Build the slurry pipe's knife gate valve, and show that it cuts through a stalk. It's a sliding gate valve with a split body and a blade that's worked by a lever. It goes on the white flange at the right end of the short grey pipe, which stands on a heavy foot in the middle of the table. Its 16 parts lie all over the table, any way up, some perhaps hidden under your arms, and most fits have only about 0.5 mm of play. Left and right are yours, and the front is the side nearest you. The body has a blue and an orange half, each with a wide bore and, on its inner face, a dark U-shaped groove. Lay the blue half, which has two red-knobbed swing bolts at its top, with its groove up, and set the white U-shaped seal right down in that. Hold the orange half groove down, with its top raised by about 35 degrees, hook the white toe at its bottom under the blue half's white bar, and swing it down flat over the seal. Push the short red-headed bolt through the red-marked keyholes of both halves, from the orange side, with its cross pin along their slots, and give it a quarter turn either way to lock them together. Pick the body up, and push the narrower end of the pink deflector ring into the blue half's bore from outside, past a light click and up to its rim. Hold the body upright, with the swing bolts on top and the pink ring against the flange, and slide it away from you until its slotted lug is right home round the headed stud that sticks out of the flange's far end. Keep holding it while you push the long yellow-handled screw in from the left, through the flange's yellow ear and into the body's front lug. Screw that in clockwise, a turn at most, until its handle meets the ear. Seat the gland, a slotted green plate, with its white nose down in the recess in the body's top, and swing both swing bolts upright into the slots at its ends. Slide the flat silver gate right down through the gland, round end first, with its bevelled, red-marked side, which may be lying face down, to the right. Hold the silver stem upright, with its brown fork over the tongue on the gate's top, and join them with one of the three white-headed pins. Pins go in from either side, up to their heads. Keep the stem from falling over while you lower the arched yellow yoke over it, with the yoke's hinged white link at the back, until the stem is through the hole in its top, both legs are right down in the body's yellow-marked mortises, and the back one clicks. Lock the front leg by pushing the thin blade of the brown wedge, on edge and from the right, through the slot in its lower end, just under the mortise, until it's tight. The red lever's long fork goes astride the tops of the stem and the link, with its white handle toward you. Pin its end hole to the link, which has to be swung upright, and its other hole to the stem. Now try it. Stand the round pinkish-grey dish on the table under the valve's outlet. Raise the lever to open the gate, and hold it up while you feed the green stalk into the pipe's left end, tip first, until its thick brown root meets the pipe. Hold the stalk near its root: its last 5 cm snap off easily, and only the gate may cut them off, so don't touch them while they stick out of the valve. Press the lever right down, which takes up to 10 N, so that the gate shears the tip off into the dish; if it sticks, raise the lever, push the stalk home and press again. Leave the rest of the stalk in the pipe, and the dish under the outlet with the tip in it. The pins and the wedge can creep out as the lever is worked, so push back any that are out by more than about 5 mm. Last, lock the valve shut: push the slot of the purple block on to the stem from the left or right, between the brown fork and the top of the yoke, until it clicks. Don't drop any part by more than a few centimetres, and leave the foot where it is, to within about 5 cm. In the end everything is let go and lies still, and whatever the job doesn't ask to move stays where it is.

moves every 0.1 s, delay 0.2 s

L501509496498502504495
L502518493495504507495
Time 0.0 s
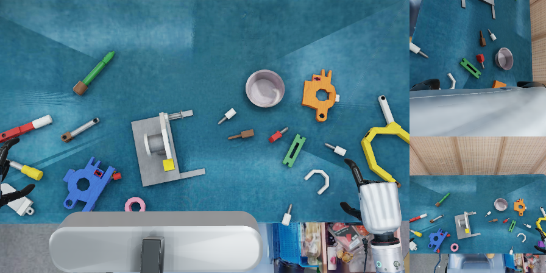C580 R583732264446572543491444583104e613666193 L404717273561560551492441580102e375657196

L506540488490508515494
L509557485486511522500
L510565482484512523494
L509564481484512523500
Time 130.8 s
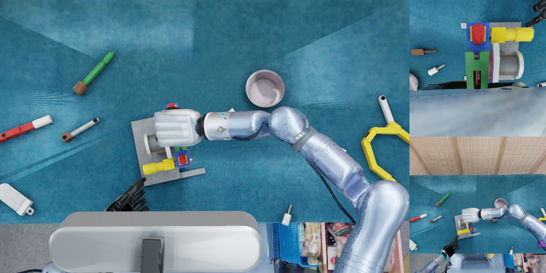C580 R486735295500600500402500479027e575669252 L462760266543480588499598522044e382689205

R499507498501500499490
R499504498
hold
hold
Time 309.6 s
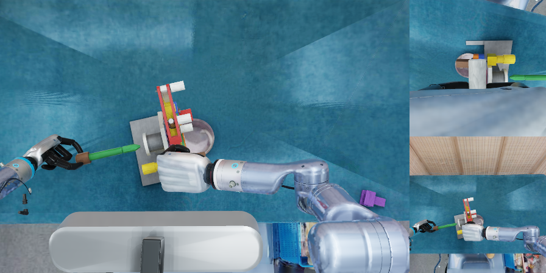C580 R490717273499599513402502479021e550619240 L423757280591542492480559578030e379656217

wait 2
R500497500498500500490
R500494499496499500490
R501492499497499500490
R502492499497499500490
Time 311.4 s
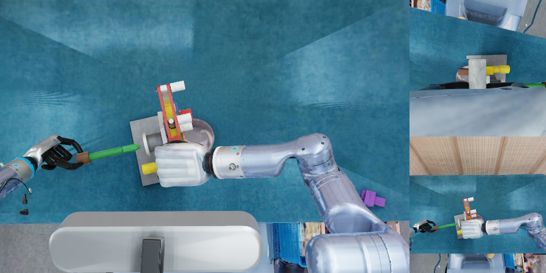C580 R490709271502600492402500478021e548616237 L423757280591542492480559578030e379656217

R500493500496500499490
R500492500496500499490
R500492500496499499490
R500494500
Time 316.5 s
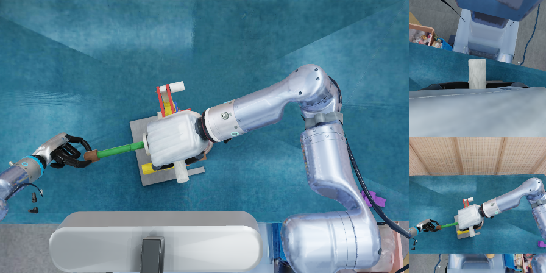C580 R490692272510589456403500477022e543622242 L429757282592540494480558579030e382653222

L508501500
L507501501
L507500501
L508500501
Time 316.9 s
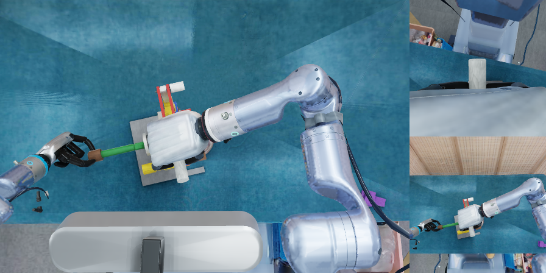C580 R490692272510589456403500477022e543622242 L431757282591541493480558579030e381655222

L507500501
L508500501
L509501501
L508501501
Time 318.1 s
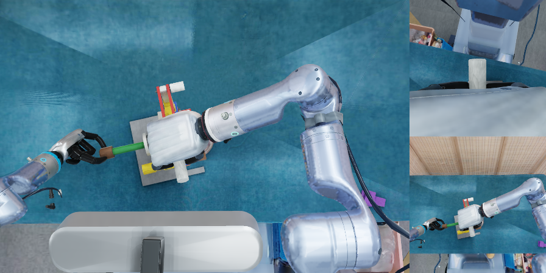C580 R490692272510589456403500477022e543622242 L438757284591541493480558579030e381660222

L508500501
L508500501
L508500502
L508500502
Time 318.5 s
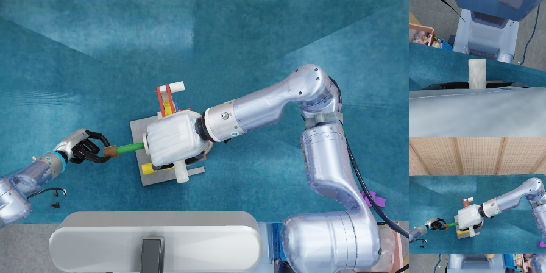C580 R490692272510589456403500477022e543622242 L441757284591541493480558579030e381662223

L508500501
L508500501
L508500502
L508500502
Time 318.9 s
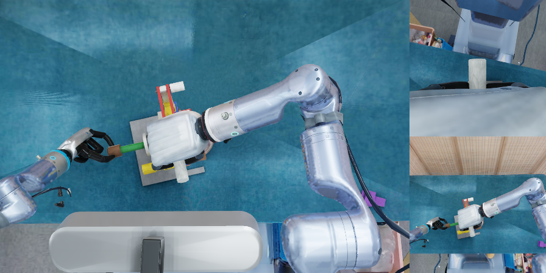C580 R490692272510589456403500477022e543622242 L443757285591541493480558579030e382664224

L509500501
L508500501
L508500502
L508500502
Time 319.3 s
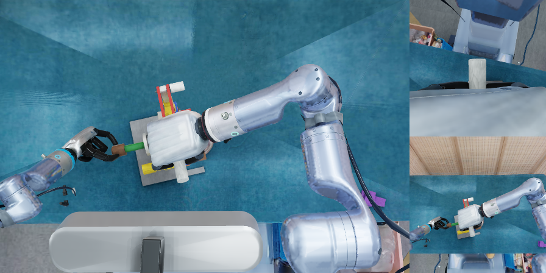C580 R490692272510589456403500477022e543622242 L446757286591541493480558579030e382665225

L507500501
L507500501
L508500502
L508500502
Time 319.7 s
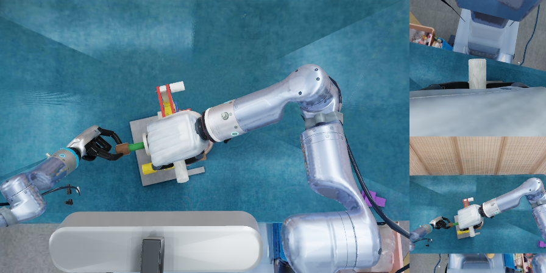C580 R490692272510589456403500477022e543622242 L448757286591540493480558579030e383666226

L508500501
L508500501
L507500502
L508500502
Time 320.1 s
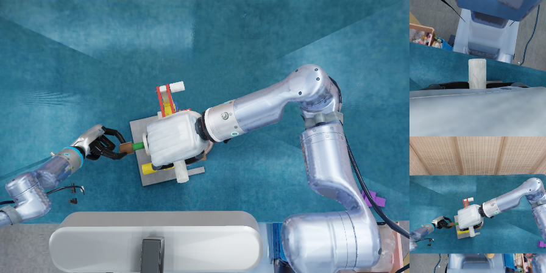C580 R490692272510589456403500477022e543622242 L451757287591540493480558579030e384668227

L508500502e502509502
L507500501e502508501
L507501501
L508501502
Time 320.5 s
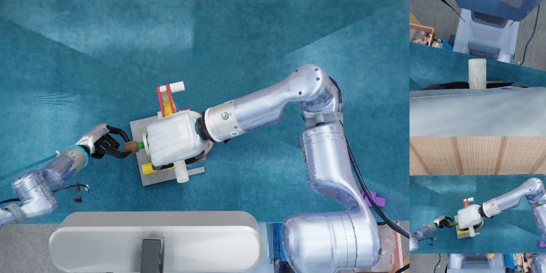C580 R490692272510589456403500477022e543622242 L454757288591541493481558579030e385670228

L507500502
L506500501
L507501502
L508501502
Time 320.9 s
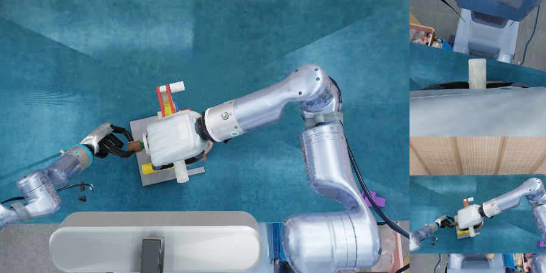C580 R490692272510589456403500477022e543622242 L456757288591540493481558579030e386671229

L500500500
L500500500
hold
hold
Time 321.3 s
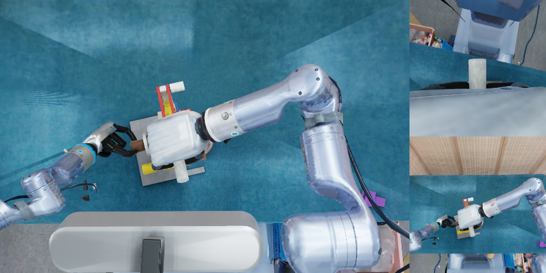C580 R490692272510589456403500477022e543622242 L457757288591540493481558579030e387672230

hold
hold
hold
hold
L502500500
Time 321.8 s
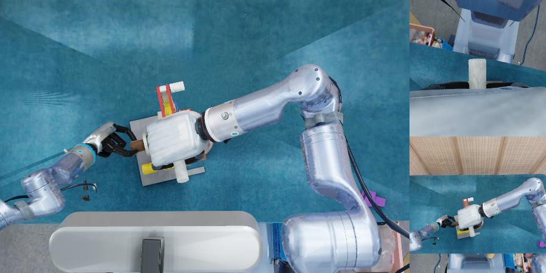C580 R490692272510589456403500477022e543622242 L458757288591540493481558579030e387672230

L503500501
L503500501
L502500501
L500500500
hold
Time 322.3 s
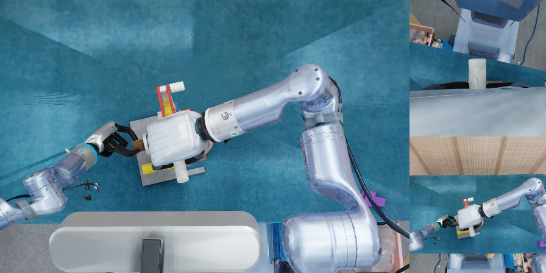C580 R490692272510589456403500477022e543622242 L459757289591540493481558579030e387672231

L500499500
L499499499
L499498499
L499498499
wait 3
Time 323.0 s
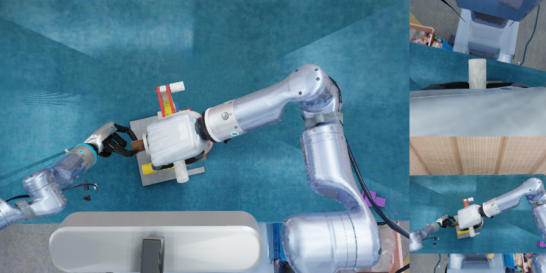C580 R490692272510589456403500477022e543622242 L458757288591541493480558579030e387672231

L500499499500500500529
L501499500500500500529
L501499500500500499520
L499500501500500500506
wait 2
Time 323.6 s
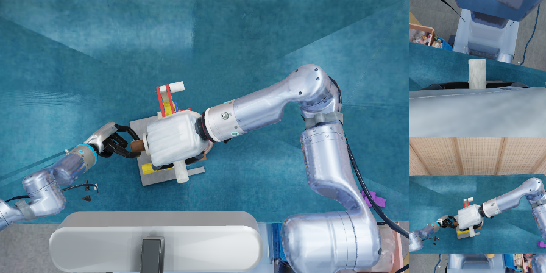C580 R490692272510589456403500477022e543622242 L459756288591540493481558579046e387672231

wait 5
R499504500502501500490
R499508500504501500490
R500510499505501501490
R500507499503500500490
R500506499503500500490
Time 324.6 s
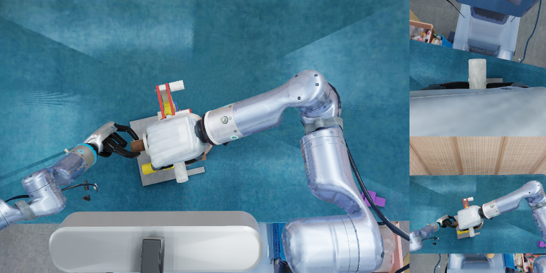C580 R490694272509591460403500478022e543620241 L458756288591540493481558579046e387671231

R500509499506500501490
R501510498506501501490
R500506498503501501490
R500506499503500501490
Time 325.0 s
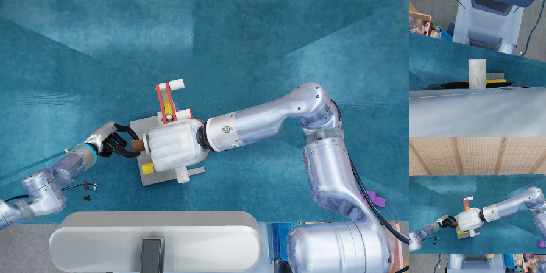C580 R490697272508594467403501478022e544618239 L458756288591540493481558579046e387671231

R500509499505500501490
R500511499506501501490
R500507498504501501490
R500507498504500501490
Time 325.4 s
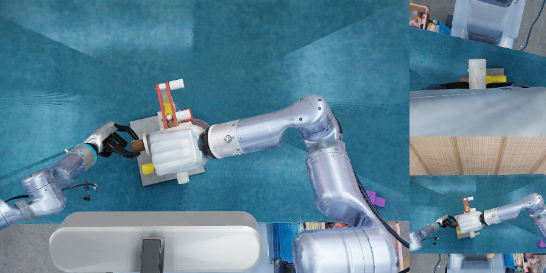C580 R490700272506596474403500478022e545617238 L458756288591540493481558579046e387671231

R500508500505500501490
R500509500506501501490
R500506500504501501490
R499506499503500501490
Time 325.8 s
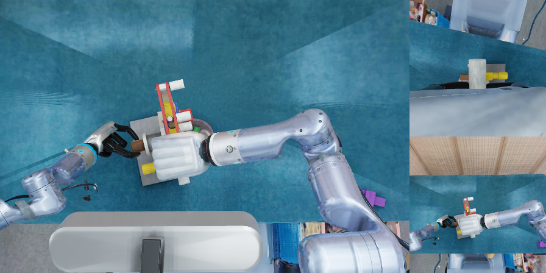C580 R490703271505598481403501478022e546616237 L458756288591540493481558579046e387671231

R499508500505500502490
R500510500506501502490
R500506500504501501490
R500506500503500501490
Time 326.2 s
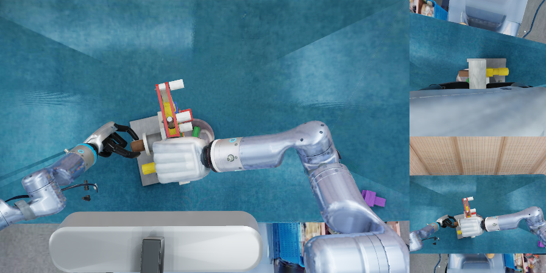C580 R490707272503599488403500478022e548616237 L458756288591540493481558579046e387671231

R500508500505500501490
R500510500506501501490
R500507500504501501490
R500507500504500501490
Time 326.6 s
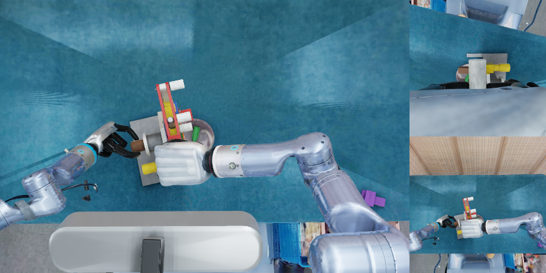C580 R490710272502600496402501478022e549616237 L458756288591540493481558579046e387671231

R500508501505500501490
R499509501505501501490
R499507500503500501490
R500507500503500501490
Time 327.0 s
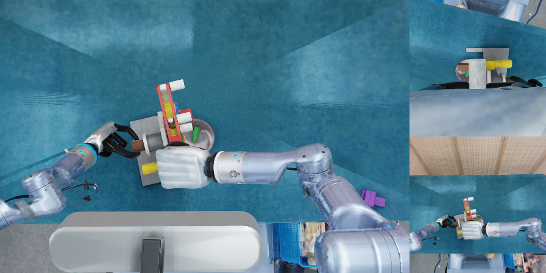C580 R490713272500600503402501478022e551617238 L458756288591540493481558579047e387671231

R500507501504500501490
R499508500504501501490
R499508500505501501490
R500506500
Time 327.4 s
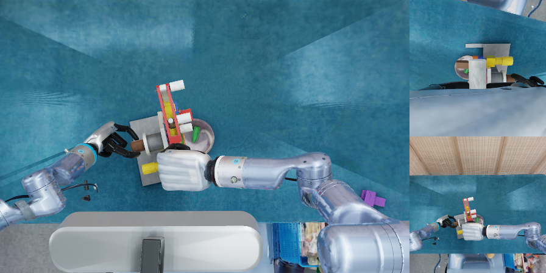C580 R490715273498600509402500478022e552618239 L458756288591540493481558579047e387671231

R500503500
hold
hold
hold
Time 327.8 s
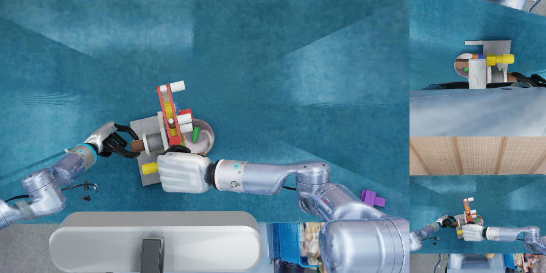C580 R490717273498599512402500479022e553620240 L458756288591540493481558579047e387671231

hold
R500501500500500500531
R501501500500500500531
R501500500500500500520
R500500500500499500506
hold
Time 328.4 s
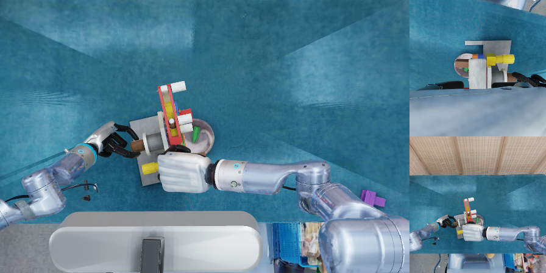C580 R490717273498599512402500479039e553620241 L458756288591540493481558579047e387671231

hold
hold
hold
hold
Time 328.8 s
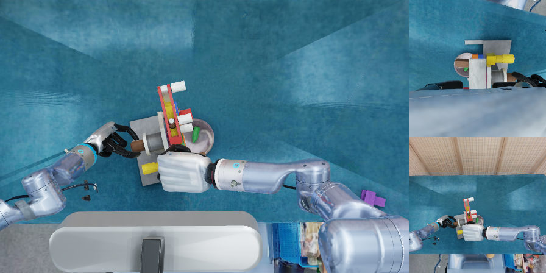C580 R490717273497599513402500478041e553619240 L458756288591540493481558579047e387671231

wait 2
R500491499 L492497500
R501483498 L484493501
R500477498 L479492502
R501478498 L480491502
R508480499499503500505 L488495501
R516483499498506501505 L496498501
